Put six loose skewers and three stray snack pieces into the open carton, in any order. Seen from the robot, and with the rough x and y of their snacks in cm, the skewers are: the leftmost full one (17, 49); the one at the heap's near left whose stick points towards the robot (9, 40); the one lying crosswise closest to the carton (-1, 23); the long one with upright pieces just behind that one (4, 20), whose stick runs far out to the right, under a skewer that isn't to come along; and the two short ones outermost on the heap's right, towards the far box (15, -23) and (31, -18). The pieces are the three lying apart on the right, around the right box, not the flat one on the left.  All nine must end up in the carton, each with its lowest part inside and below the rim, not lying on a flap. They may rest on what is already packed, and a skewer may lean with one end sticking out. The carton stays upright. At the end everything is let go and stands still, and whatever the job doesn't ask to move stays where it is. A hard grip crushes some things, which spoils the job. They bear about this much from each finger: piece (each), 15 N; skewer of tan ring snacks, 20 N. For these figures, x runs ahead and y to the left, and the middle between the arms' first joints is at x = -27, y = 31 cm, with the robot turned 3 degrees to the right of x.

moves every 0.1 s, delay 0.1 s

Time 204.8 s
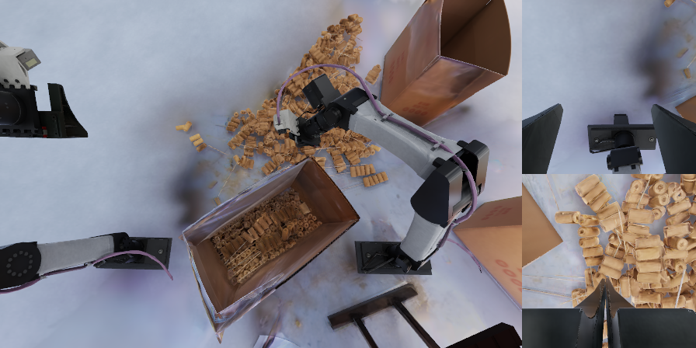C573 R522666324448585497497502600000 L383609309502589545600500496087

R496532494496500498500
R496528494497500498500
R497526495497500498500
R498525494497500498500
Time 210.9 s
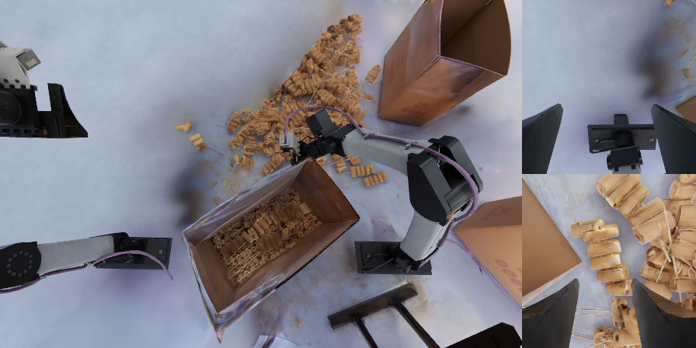C573 R523689314437577490504516599051 L383609309502589545600500496087

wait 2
R498506499501496496500
R495511497501492493500
R493517498502490492500
R493527494501489491500
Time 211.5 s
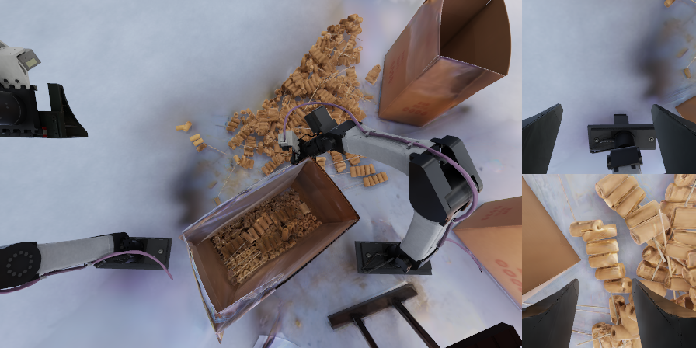C573 R522686315439578490502514599051 L383609309502589545600500496087

R497532491499490490500
R499530492498492491500
R499526494499495494500
R498525494499496496500
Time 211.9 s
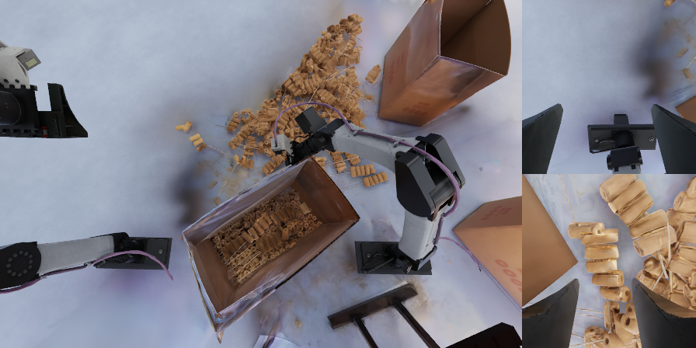C573 R520690314445582485494514599051 L383609309502589545600500496087

R499526492497497495500
R499526492497497495500
R500523492497498496500
R501520492497498496500
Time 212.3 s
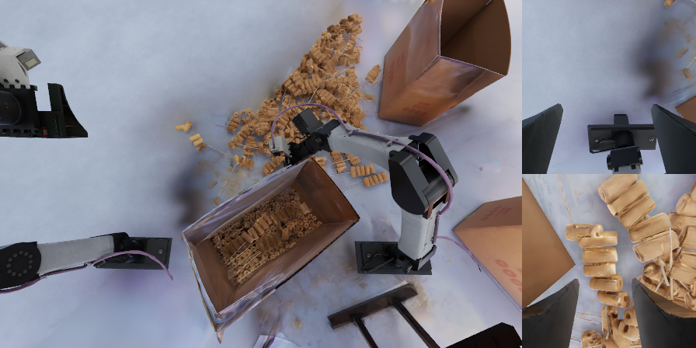C573 R519693314446583484493514599051 L383609309502589545600500496087

R501519492497498497500
R501519493498498497500
R501519492497498496500
R502519491497498496500
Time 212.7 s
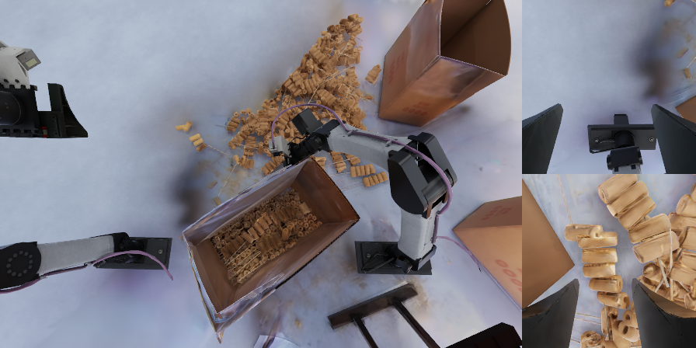C573 R519693314446583484493514599051 L383609309502589545600500496087

R502516493498498497500
R501508496
R502504498
R502502498
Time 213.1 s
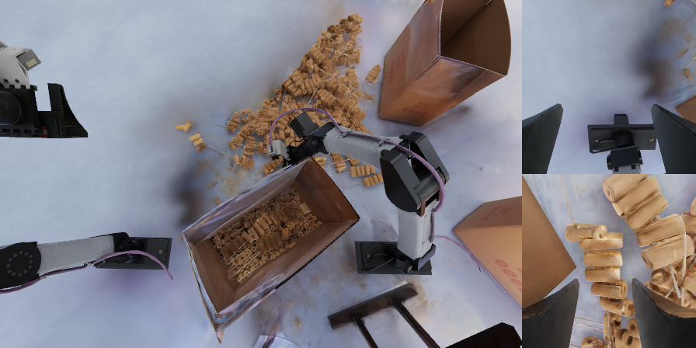C573 R519697313448584482492516598051 L383609309502589545600500496087

R501502498
R501502498
R501502498
R501502498
R501501498
R501501498
R501501498
R501501499
R501501499
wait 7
R496506497499499499500
R493511494499498499500
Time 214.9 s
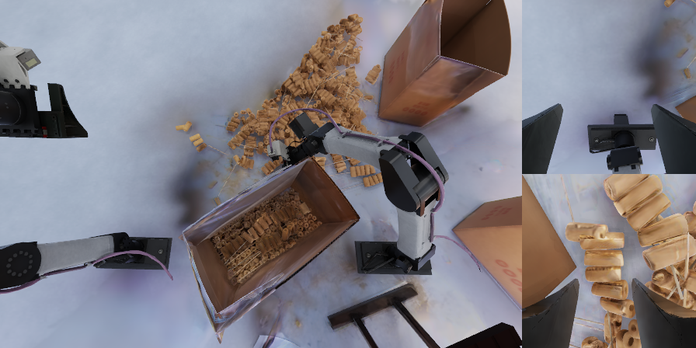C573 R520697312449584481491517598051 L383609309502589545600500496087

R492509495
R492506499500499500500
R492504504500499500500
R492506505
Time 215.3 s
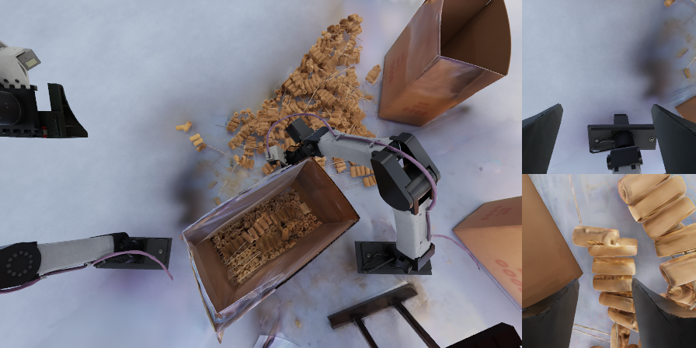C573 R519701309452585478489520597051 L383609309502589545600500496087

R491507504
R492507503
R491510502500499500500
R490512502
